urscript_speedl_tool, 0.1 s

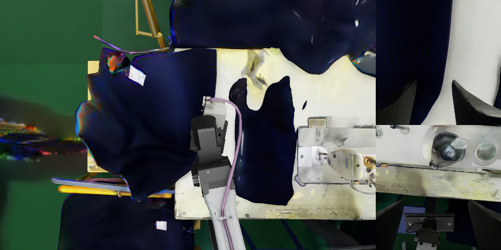R 597 506 -159, -6 90 44, 100 2 9, 87. L 49 758 -32, 4 90 44, 99 1 -10, 46. Camera 803, -1 100 0, 100 1 0

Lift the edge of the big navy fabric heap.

speedl(in_tool([0.000, 0.000, 0.000, 0.00, 0.00, 0.00]), a=5) # right
rq_move(0) # right
speedl(in_tool([0.000, 0.000, 0.000, 0.00, 0.00, 0.00]), a=5) # left
rq_move(121) # left
